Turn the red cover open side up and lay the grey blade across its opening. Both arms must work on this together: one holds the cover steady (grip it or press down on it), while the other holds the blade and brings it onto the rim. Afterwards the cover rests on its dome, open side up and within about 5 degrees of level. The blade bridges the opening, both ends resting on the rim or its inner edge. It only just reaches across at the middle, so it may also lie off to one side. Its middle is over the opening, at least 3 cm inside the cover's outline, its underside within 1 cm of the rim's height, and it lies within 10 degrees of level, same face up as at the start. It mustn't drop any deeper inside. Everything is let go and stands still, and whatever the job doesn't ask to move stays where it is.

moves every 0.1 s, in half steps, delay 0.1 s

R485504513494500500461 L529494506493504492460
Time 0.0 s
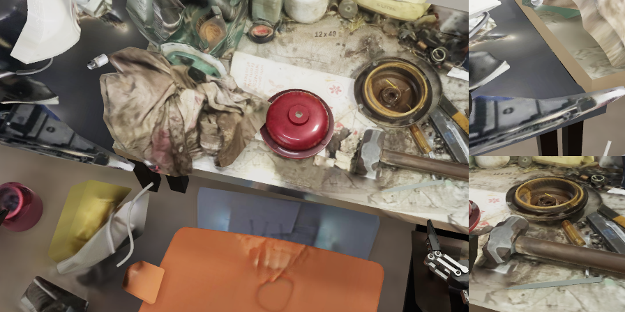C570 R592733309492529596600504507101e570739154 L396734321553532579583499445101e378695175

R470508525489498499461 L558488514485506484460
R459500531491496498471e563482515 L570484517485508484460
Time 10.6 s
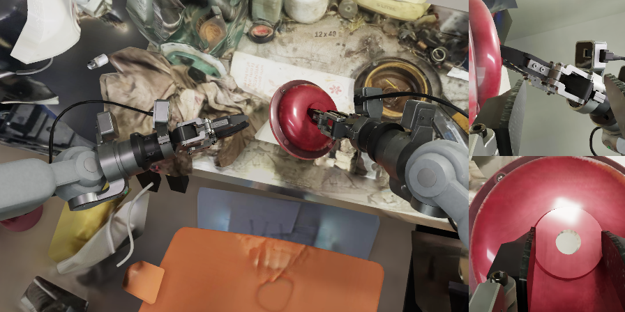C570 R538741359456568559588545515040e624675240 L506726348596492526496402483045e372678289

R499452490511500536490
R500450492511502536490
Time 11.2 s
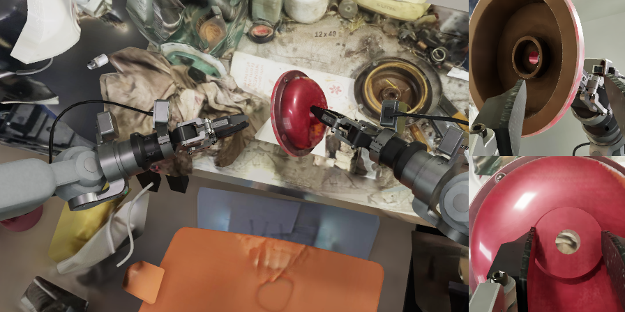C570 R535728354432535564561576522040e628681226 L506726348596492526496402483045e372678289

R504452493513502536490
R504452491513502536490
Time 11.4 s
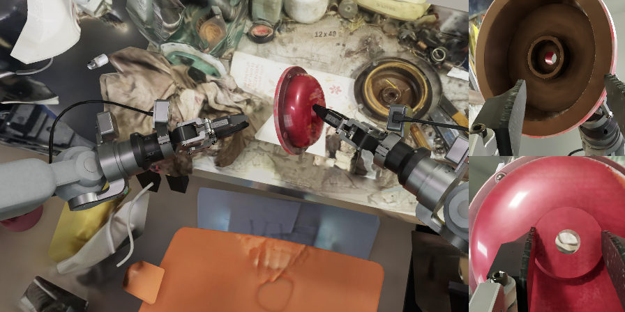C570 R535723353428524565550583525040e628682224 L506726348596492526496402483045e372678289

R504454491511502538490
R504454491511502538490
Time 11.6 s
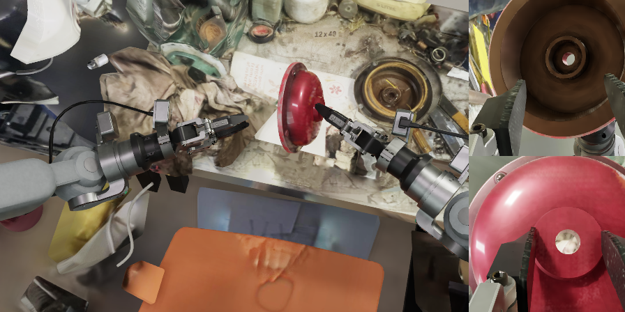C570 R535719351426511566539588528040e629684222 L506726348596492526496402483045e372678289

R504454491511502536490e498528494
R501454489511500536490e498530499
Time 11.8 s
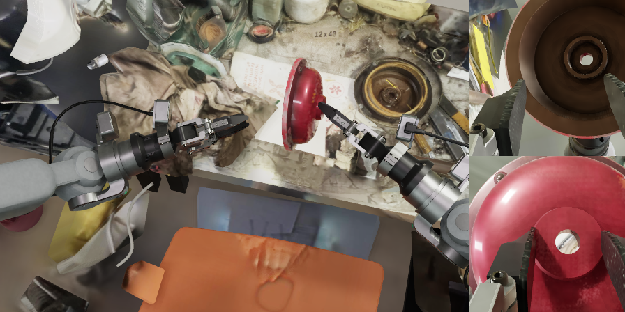C570 R535716350425502567529591530040e628685222 L506726348596492526496402483045e372678289

R501454489511500536490
R503472495506502521490
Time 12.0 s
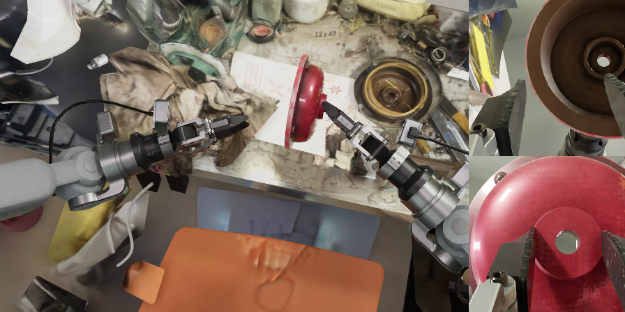C570 R535710348427487567514593534040e628689222 L506726348596492526496402483045e372678289

R502488501504502505490
R501488502
